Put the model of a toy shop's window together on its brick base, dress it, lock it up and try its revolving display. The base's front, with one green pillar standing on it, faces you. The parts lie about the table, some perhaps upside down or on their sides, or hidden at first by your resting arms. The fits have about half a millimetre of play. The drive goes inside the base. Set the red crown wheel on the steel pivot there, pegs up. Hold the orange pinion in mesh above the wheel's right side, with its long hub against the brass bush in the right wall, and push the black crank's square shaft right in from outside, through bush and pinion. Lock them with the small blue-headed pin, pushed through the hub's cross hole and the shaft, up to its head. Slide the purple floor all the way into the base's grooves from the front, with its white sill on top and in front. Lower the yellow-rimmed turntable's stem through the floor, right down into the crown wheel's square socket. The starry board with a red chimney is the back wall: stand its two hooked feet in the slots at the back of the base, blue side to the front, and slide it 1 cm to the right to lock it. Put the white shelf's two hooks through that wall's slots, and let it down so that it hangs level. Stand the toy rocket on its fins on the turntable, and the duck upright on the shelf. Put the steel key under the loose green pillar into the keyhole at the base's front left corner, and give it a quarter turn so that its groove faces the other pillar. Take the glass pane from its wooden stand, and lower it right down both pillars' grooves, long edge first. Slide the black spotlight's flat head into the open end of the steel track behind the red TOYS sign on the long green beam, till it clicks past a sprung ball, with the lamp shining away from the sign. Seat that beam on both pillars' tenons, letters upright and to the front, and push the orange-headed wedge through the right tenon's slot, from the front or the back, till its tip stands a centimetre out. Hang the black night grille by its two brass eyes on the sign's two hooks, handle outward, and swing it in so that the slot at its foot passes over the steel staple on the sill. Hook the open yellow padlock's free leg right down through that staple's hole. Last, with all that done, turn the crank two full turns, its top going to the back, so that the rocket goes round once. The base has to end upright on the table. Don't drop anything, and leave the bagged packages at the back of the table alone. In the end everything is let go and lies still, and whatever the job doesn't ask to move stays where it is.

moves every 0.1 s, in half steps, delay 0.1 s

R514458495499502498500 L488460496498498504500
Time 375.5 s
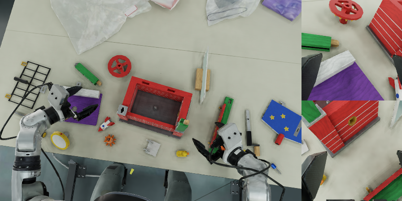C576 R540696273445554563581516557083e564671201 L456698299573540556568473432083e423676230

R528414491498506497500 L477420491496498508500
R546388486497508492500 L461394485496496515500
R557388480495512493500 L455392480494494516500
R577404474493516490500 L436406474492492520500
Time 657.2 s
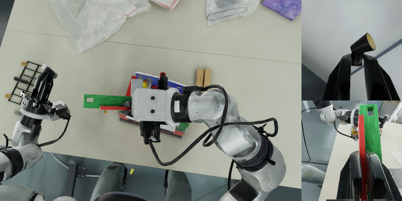C576 R487627274413548509501484599006e553627246 L441651305544464582433547557013e416636241

L561470497524536517490
L561468497525536519490
L564470495524536517490
L564470495522538519490
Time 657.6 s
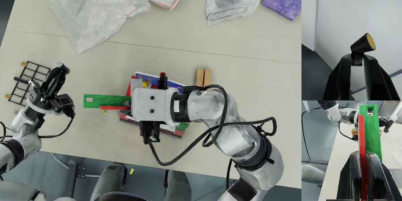C576 R487627274413548509501483599006e553628246 L450646305562459567442533574013e417636244

L568470493522538519490
L568470493521536520490
L572470492521536520490
L572468492521536520490e515500521
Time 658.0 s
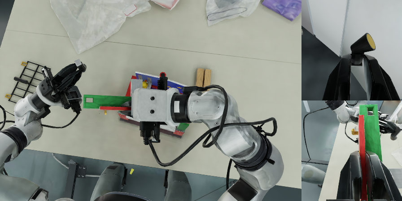C576 R487627274412547509501483599006e553628246 L464640303581460542460514590013e420636249

L575470490519536521490e517500525
L575464490521536520490
L580462489519536521490
L574466491518532519490
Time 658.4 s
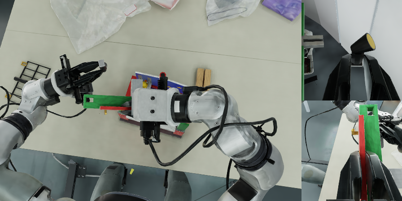C576 R487627274412548509501483599006e553628246 L479635301593468517481499598013e424635253

L552476494512522514490
L543480495510518510490
L537478497508516509490
L538476496508516509490
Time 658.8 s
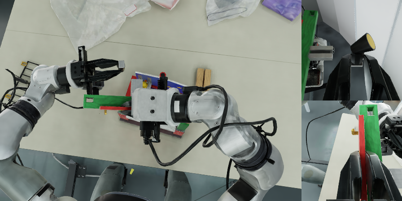C576 R487627274412548509501483599006e553628246 L488632300597476502496492600013e428633257

L529478497506512505490
L525480497505508504490
L518482498504506502490
L513484494
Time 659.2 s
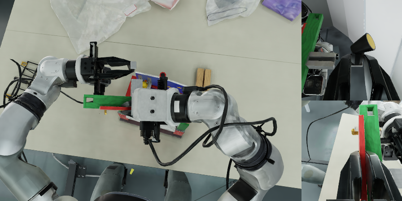C576 R487627274412548509501483599006e553628246 L492630299598481496502489599013e431631259

L507488488
L506490484
L505492482503502498490
L504492485
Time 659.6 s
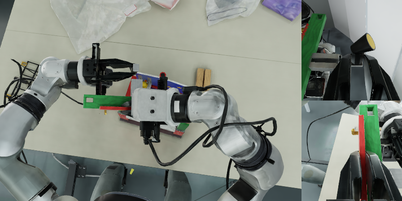C576 R487627274412548509501483599006e553628246 L493630297598482495503489599013e431630259

L503490491
L502488496
L502488499
L500488500
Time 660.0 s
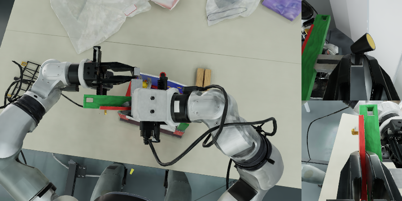C576 R487627274412548509501483599006e553628246 L494630296598482494504488599013e430630258

L500488500
L500488500
L500490500
L500492500
L500494500
hold
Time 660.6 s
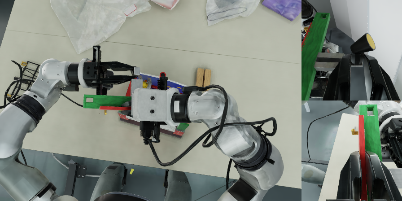C576 R487627274412548509501483599006e553628246 L494629296598482493504487599013e430630258

hold
hold
hold
hold
hold
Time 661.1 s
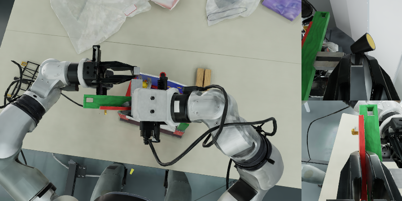C576 R487627274412548509501483599006e553628246 L494629296598481494504487599013e430630258

L499500498502500506490
L498500497503500512490
L499506491502500513490
L501516487500500510490
L501514487
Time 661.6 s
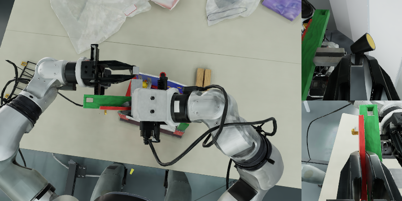C576 R487627274412548509501483599006e553628246 L493628295599484494504486599013e430628257

L503512486
L501508487
L501510484
L501510484
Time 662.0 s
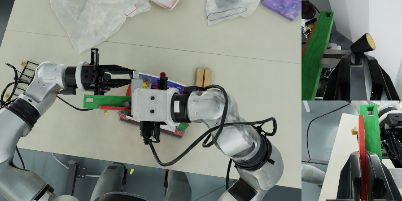C576 R487627274412548509501484599006e553628246 L493628293599485495503487599013e428628256

L502512482
L504512478502504503490
L504512478502506503490
R501500504 L504512473502508503490
